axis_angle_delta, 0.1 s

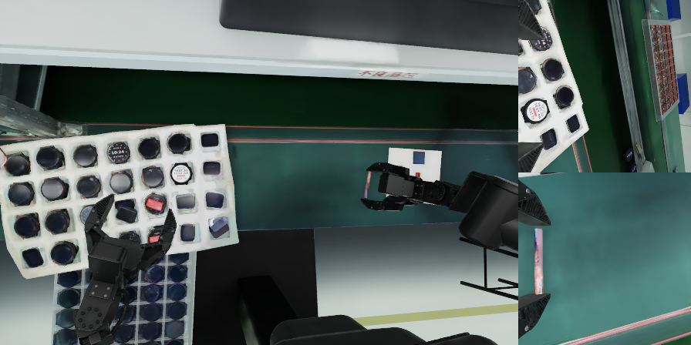R 285 -241 44, 6 27 -96, 98 -21 0, 80. L 265 328 207, 78 -22 -59, -28 -96 -1, 108. Camera 303 212 895, 2 -17 -99, -1 -99 17

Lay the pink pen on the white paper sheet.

right position: -0.2 -6.9 -0.1; rotation: -0.30 0.00 0.95 1.6; gripper: 7.5
